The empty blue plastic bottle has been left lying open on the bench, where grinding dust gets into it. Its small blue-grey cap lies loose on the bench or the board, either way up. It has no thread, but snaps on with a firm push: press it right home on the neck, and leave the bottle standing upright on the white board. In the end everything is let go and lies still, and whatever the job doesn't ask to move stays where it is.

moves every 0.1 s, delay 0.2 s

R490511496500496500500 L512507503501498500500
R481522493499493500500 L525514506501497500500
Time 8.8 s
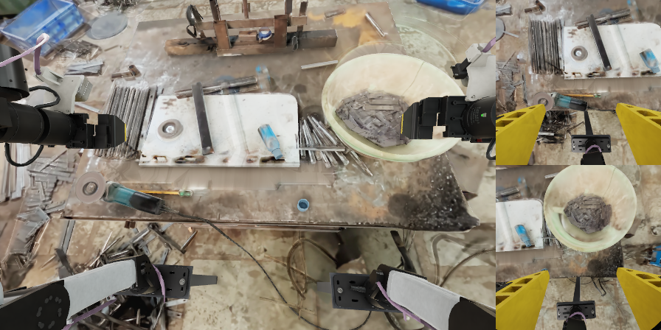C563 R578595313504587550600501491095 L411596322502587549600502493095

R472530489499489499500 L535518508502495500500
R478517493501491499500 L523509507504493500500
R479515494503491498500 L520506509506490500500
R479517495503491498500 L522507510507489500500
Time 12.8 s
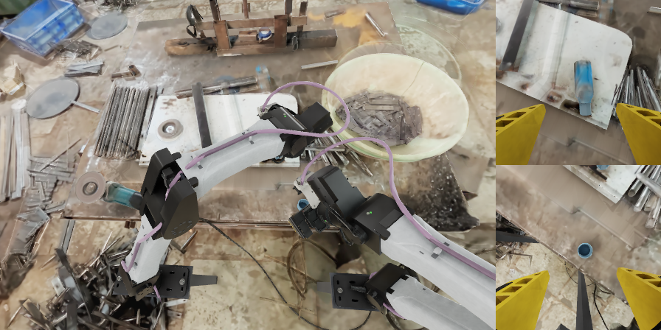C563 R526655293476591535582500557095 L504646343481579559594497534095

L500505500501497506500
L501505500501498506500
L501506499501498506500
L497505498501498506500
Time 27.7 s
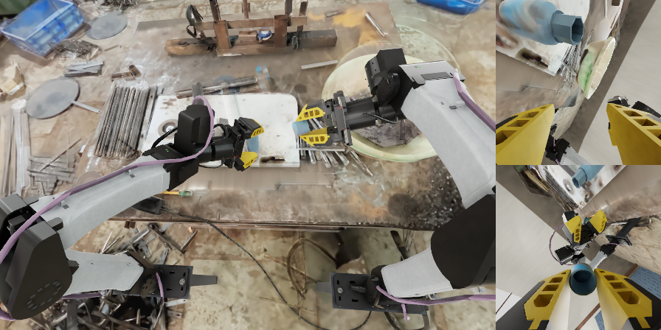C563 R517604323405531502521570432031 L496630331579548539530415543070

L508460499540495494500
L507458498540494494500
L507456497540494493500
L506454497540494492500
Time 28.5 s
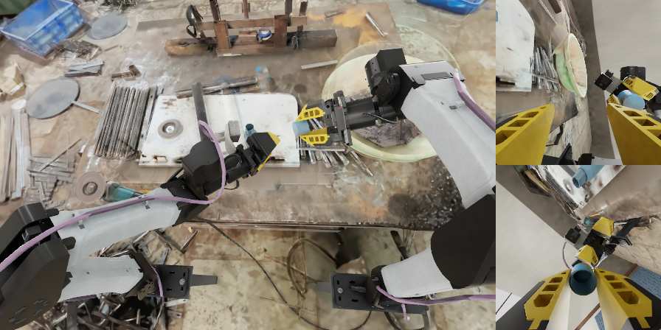C563 R517604323405531502521570432031 L504622324582519555527404492070

L500469497528493493500
L498467496527493493500
L497467495525494493500
L498471493524494493500
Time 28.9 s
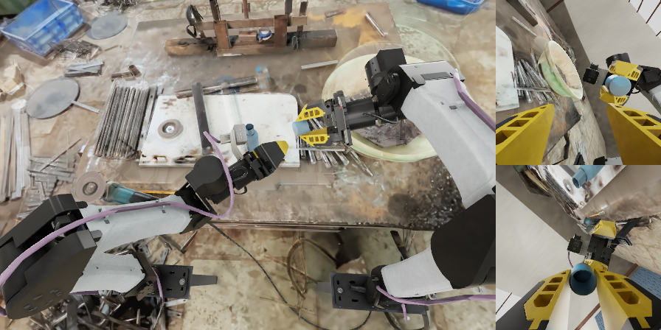C563 R517604323405531502521570432031 L508618321583502556525410466070

L496477495519495494500
L495478496517495494500
L494477496517495494500
L496478495517495495500
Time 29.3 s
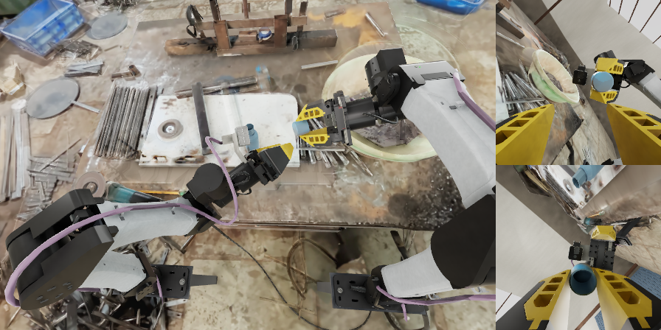C563 R517604323405531502521570432031 L511614319582489556523417449070

L497480493517495495500
L496481494516495495500
L494482496513495495500
L492483499510495495500
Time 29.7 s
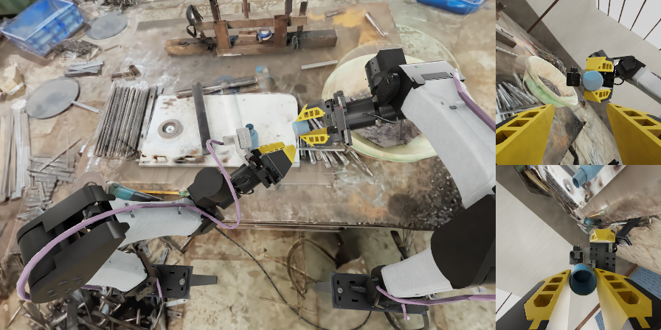C563 R517604323405531502521570432031 L512612317582481554522423440070

L492484499507495495500
L492486500505496496500
L493488500504496496500
L493489500504496496500
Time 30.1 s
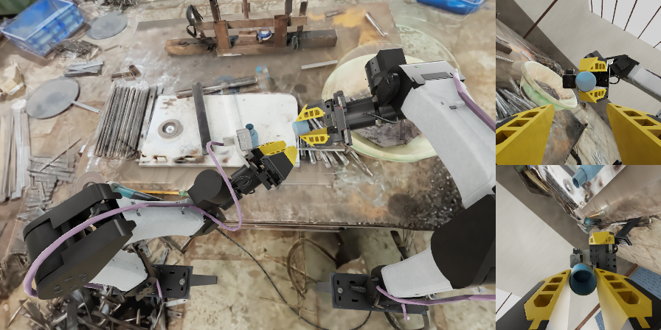C563 R517604323405531502521570432031 L512610317582477553521427435070

L493490500504496496500
L495492500503497497500
L497495500
L498498500
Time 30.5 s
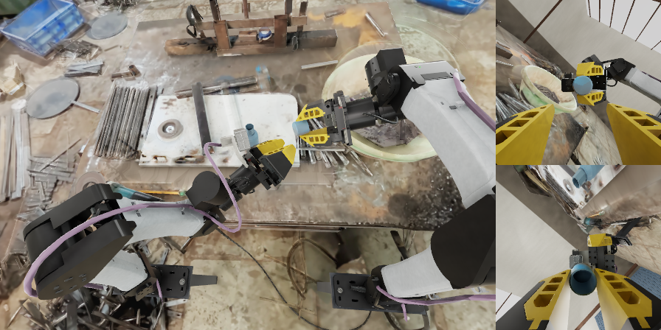C563 R517604323405531502521570432031 L511608317580474554521428434070

hold
hold
hold
hold
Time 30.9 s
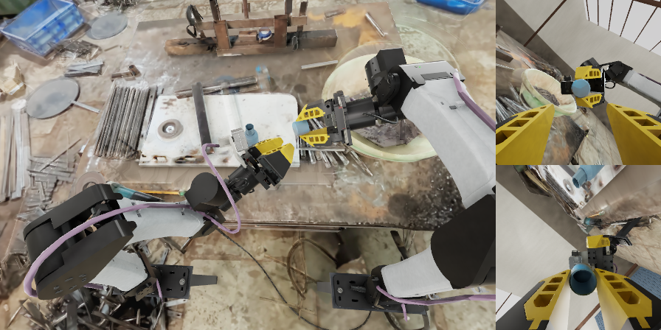C563 R517604323405531502521570432031 L510607317578472555521429433070

L508494507
L515487514
L519486517
L518491516
L516503513497501503500
L514508511496501504500
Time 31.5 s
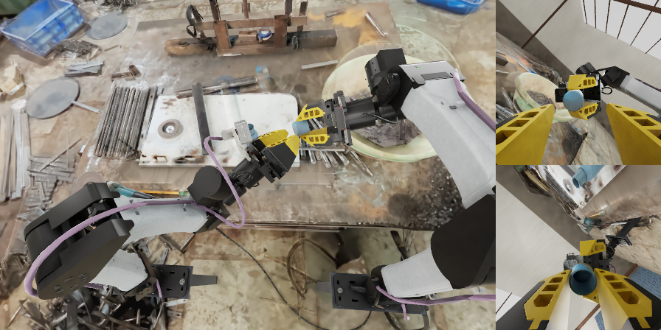C563 R517604323405531502521570432031 L513602319578468555519430432070

L513505511497501503500
L512502510498501502500
L512502510
L511503509
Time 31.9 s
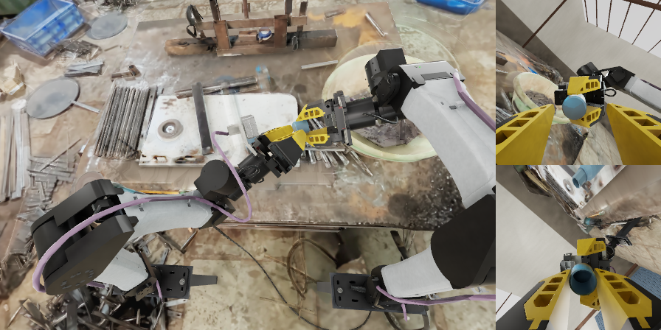C563 R517604323405531502521570432031 L516602321578470555520429432070

L509503507
L507503506
L506503505
L505503505
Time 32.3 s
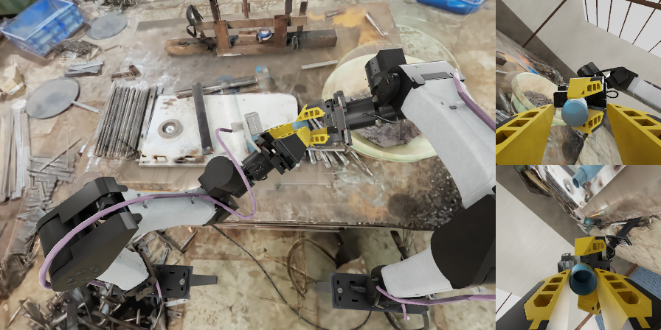C563 R517604323405531502521570432031 L518602323578470555521429433070

L505503505
L505503505
L504503504
L502502503
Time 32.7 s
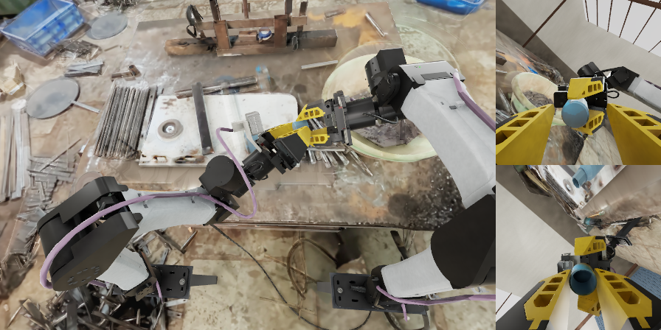C563 R517604323405531502521570432031 L518602323578471555521429433070

L501501502
hold
hold
hold
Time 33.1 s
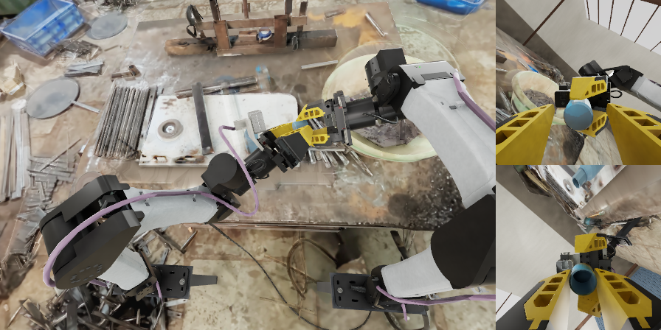C563 R517604323405531502521570432031 L520602324579472555521429433070

L499500500500500500460
L499500500500499500460
L499500500500499500460
L500499499500500500468
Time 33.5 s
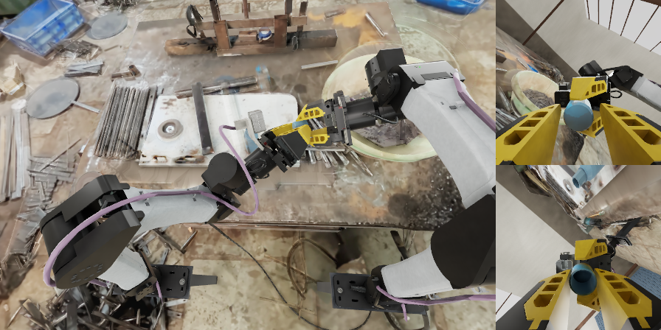C563 R517604323405531502521570432031 L520603324579473555521428434042

L500499499500500500469
L500498499500500500469
L500499499500500500469
hold
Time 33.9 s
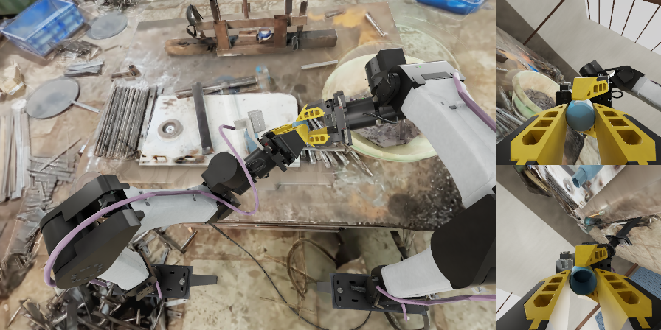C563 R517604323405531502521570432031 L520603324579473555521428434032

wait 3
R500501500500500500532
R500501500500500500532
R500501500500500500528
L499498500
L499497500
L499497499
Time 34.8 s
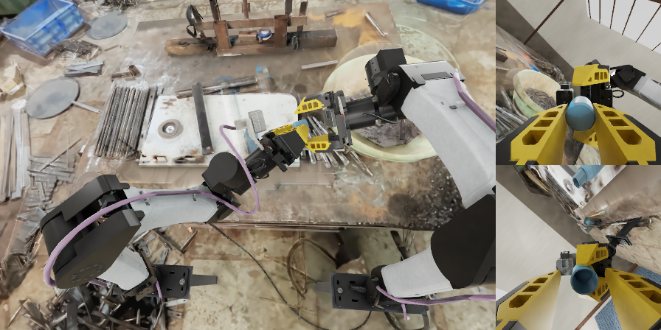C563 R517604323405531502521570432062 L520603324579474555522428434032

L499497499
R507490499 L499497499
R515480499 L499497500
R516468499 L484500498499500507490
R512462495 L470503497497501515490
R505473491 L465513501495502523490
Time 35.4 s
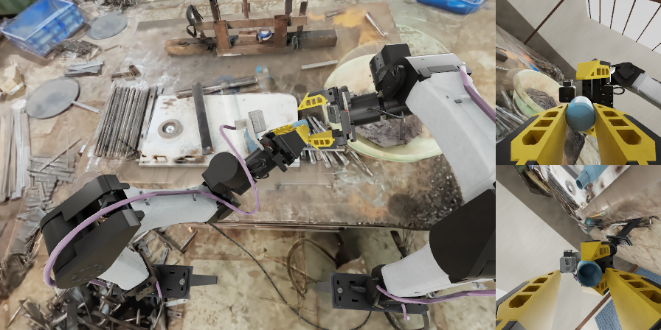C563 R518602324405531503521570432062 L520603324579474555522428434032

R501485490496499501500 L471525509494502528490
R500497492495499501500 L483543514491504532490
R500500495496500501500 L490555516489505536490
R500500497 L491549515489506535490
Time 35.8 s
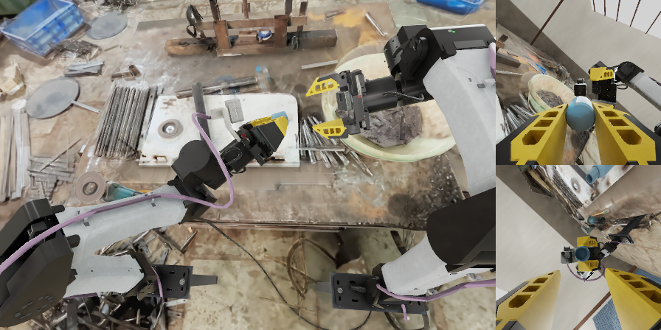C563 R521592324405532503522572434062 L507598326581485557533431435032

R500499497 L489538512491506533490
R500499497 L488532509492506531490
R500499498 L487531508491505531490
L485533508491505531490
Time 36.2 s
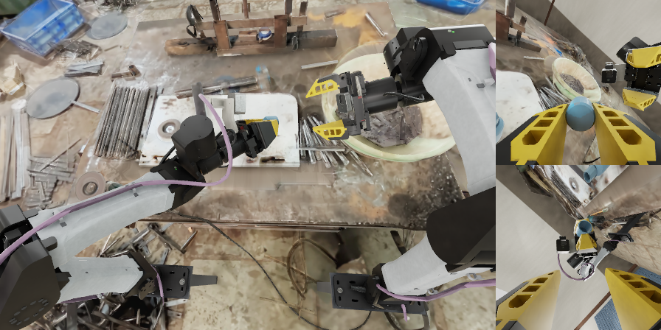C563 R521593323405532503522571433062 L504609332582516556552439441032

L484535509490505532490
L483540510490505532490
L483545510488504533490
L481546509488504534490
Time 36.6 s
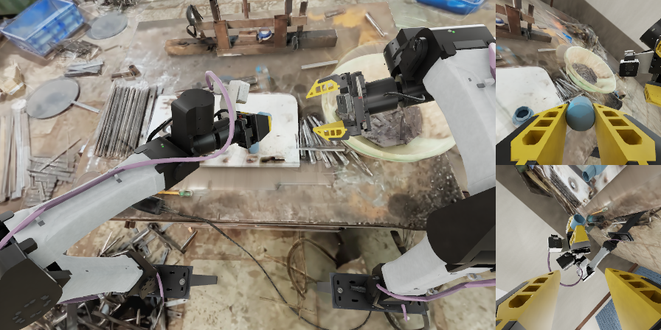C563 R521593323405532502522570432062 L500611337576538553565451442032

L479543509488503534490
L477540510489503533490
L475540510489502533490
L475539509490502532490
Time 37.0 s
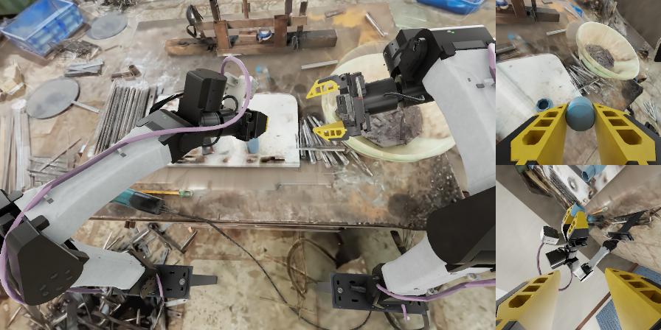C563 R521593323405532502522570432062 L496617341564562546575466443032

L476536507491501529490
L477532505491501526490
L481526502493501519490
L483523502494501516490
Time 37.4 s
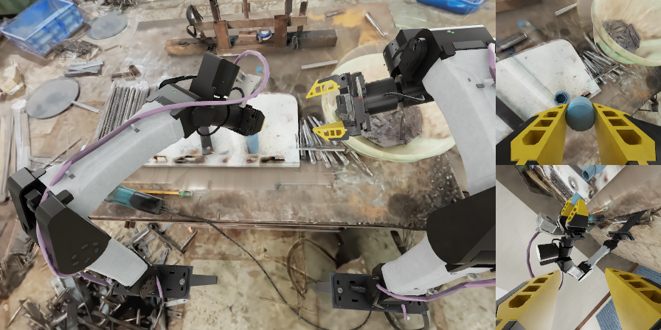C563 R521593323405531502521570432062 L492623345546579541580482443032

L485522502494500515490
L487521505494500515490
L487521507494500515490
L486522505494500515490
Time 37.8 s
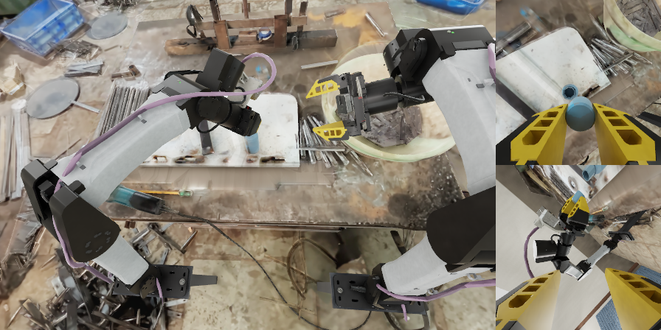C563 R521593323405531502521570432062 L489626345537585538581490442032

L487520503494500513490
L489518501495500510490
L491516500496500507490
L492515500496500506490
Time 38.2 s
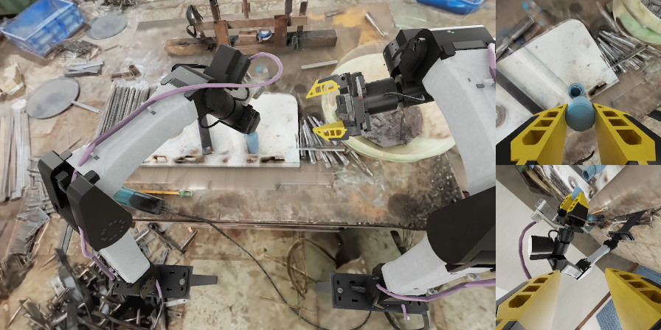C563 R521593323405531502521570432062 L488628347528589536582497442032

L494514501496500505490
L494514501496499505490
L495512501497499504490
L496508500498499502490
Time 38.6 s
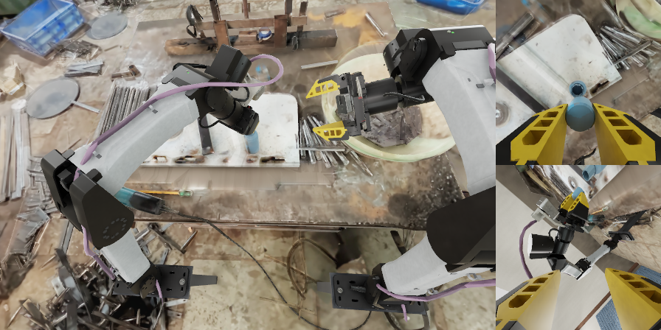C563 R521593323405531502521570432062 L487629347526590535581499442032

L498502500
hold
hold
hold
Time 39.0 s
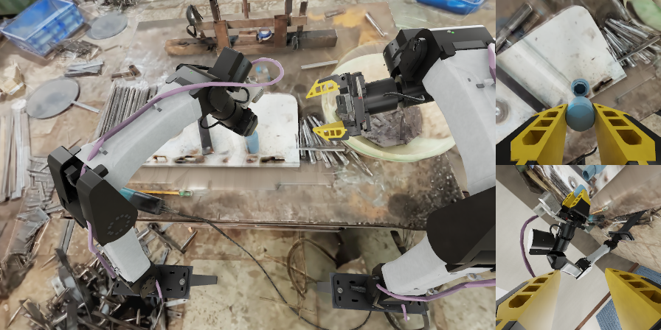C563 R521593323405531502521570432062 L485631347523592533582500443032

hold
L507505508499500502490
L513509517498500505490
L512512515498500504490
L506515506498501503490
L499515495498501502490
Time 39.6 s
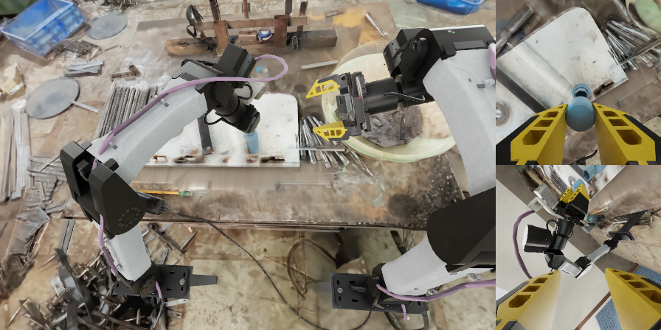C563 R521592323405531502521570432062 L488632352522592533582501443032

L500515495
L502518496
L503515499
L504511500
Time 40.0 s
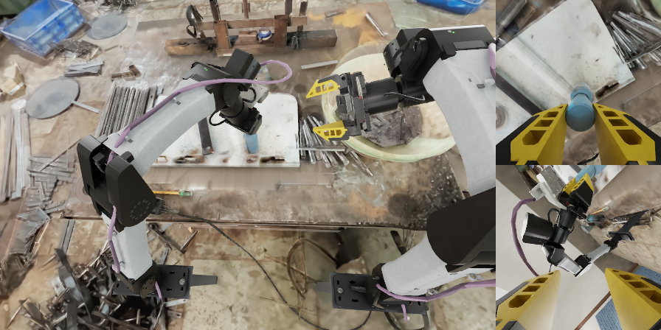C563 R521592323405531502521570432062 L487638352519594530582502443031

L501512496
L501510495500501501490
L501510495
L500512495498501502490
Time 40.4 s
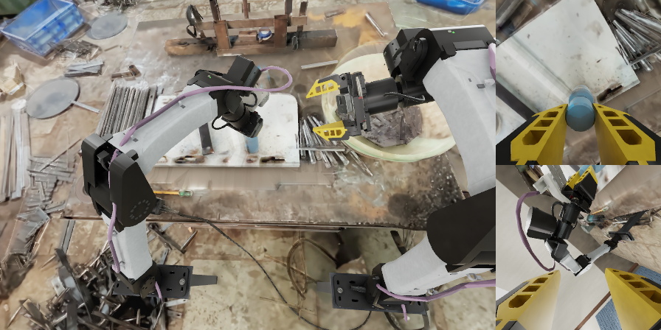C563 R521592323405531502521570432062 L488642353520593531582502443031

L500515495
L500517495498501502490
L500518495497501502490
L500517495497501502490
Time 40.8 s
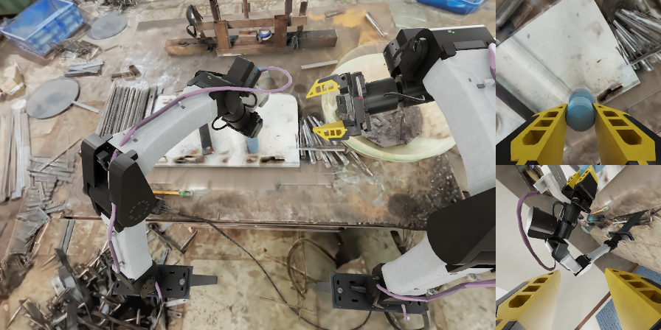C563 R521592323405531502521570432062 L488642353520593531582502443031

L500513495498501502490
L501513495498501502490
L501513495498501502490
L500513495497500502490
L499513496497500502490
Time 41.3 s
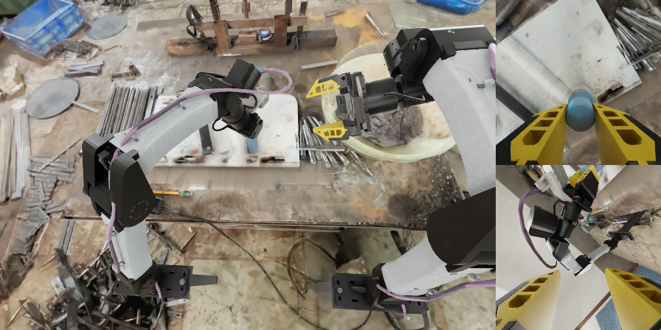C563 R521592323405531502521570432062 L488643353520593531582502443031

L499513496497500502490
L499513496497500502490
L499513496497500502490
L499513496497500502490
L499513496497500502490
L499513496497500502490
L499513496497500502490
L499512496497500502490
L499499496499500501490
L499486496500500501490
L499487496
L499487496
L500488497
L501487498
L501488498
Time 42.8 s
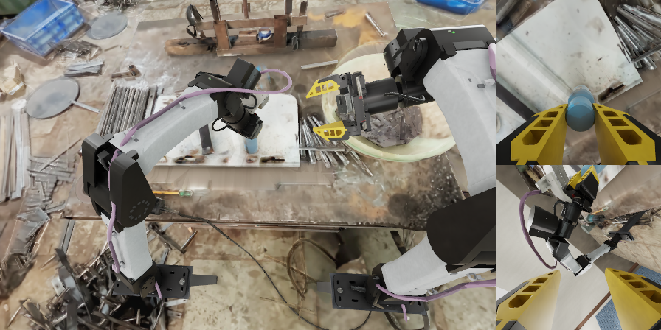C563 R521592323405531502521570432062 L488643352519593531582502443031

L501488498
L502488500
L503489501
L504490503503500497490
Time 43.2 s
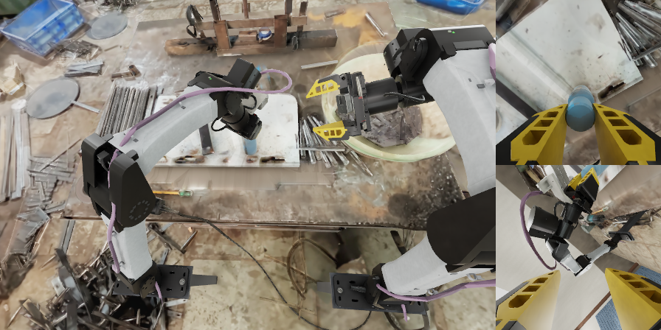C563 R521592323405531502521570432062 L487643351517594529582503443031

L503492503502500497490
L503493503502500498490
L503493503502500498490
L502493503502500498490
L502495502
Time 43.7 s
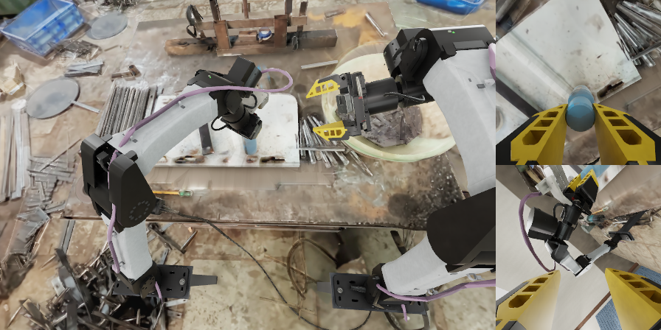C563 R521592323405531502521570432062 L487642351517594529582503443031

L501496501
L501496501
L501496501
L501497501
L500497500
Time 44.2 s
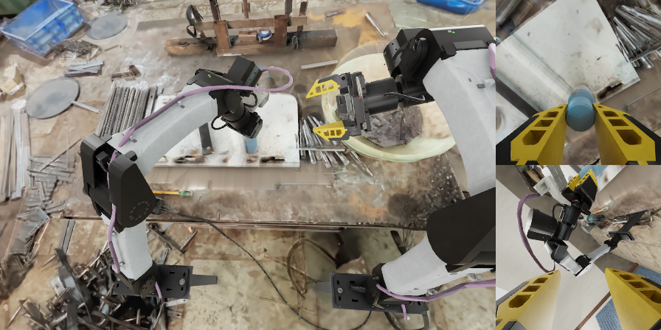C563 R521592323405531502521570432062 L488641352518594530582503443031

L500497500
L500497500
hold
hold
hold
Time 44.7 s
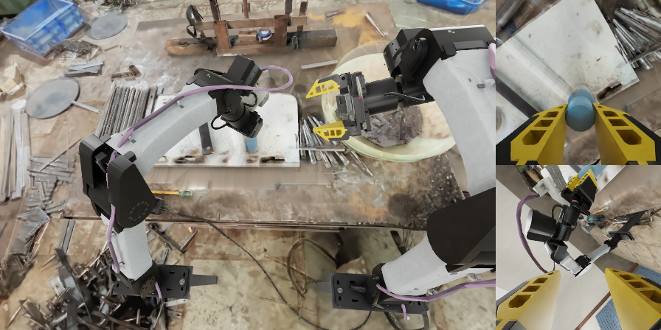C563 R521592323405531502521570432062 L488641352519593531582503443031

hold
L500503500
L500506500
L500509500
L499512499
L498515498
L497513497
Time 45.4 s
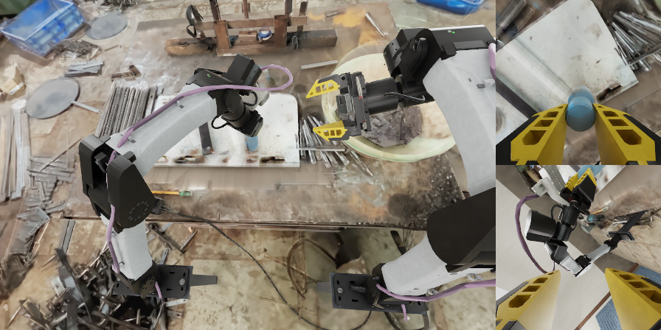C563 R521592323405531502521570432062 L488640353519593532582503443031

L498510497
L498508497
L497508497
L497509497
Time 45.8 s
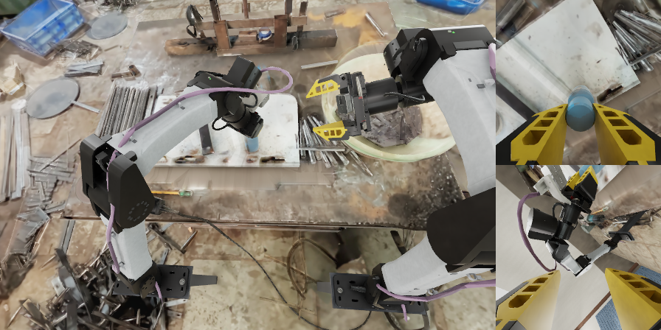C563 R521592323405531502521570432062 L488642353520593532582503443031

L497509496
L497508497
L498505498
L499502499
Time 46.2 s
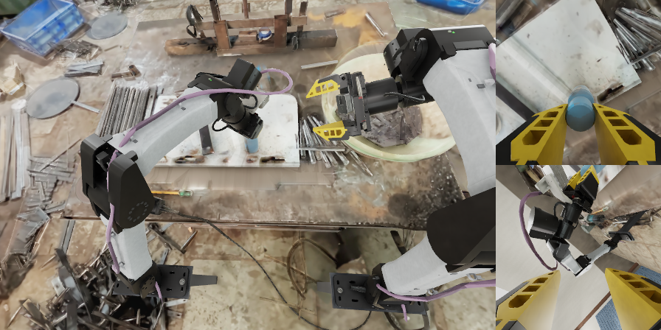C563 R521592323405531502521570432062 L488643352519593532582503443031

L499502499
L499502499
L499502499
L500502499
L500502499
L499502499
L499502499
L499502499
L500502499
L500502499499500500532
L499502499499500500532
L499502500500500500527
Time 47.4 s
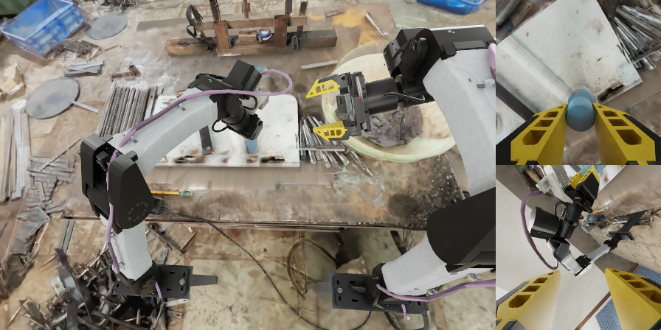C563 R521592323405531502521570432062 L488643352519593532582503443033

hold
hold
L501498502
L501498501
